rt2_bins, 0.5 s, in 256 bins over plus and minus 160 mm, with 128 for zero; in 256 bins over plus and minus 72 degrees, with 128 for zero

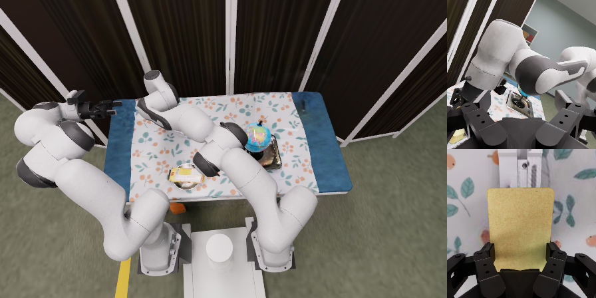R 609 251 66, -1 0 -100, -92 39 0, 61. L 509 413 305, 7 -100 1, -86 -6 50, 85. Camera -188 -35 1235, 46 -1 -89, -3 -100 -1

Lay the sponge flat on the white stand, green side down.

0 128 128 128 128 128 128 76 128 128 128 128 128 128 1
